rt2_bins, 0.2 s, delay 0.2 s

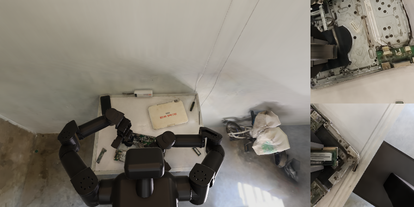R 190 -58 38, -6 1 -100, -53 85 4, 28. L 336 137 45, -6 2 -100, 47 88 -1, 23. Camera -3 -30 1266, 44 -3 -90, -3 -100 2

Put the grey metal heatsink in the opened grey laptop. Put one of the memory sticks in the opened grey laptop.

0 129 128 126 127 127 128 255 127 128 125 129 128 125 255
